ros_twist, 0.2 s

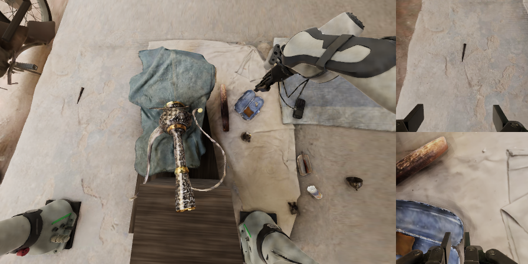R 673 -477 64, -2 34 -94, 90 -40 -17, 20. L 353 525 390, 47 0 -88, 1 -100 1, 88. Camera 298 -197 685, 20 3 -98, 5 -100 -2

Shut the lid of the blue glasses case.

right_twist: {linear: {x: 0.011, y: 0.024, z: 0.011}, angular: {x: -0.62, y: 0.23, z: 0.11}}
right_gripper: {position: 0.020}
left_twist: {linear: {x: 0.000, y: 0.000, z: 0.000}, angular: {x: 0.00, y: 0.00, z: 0.00}}
left_gripper: {position: 0.088}
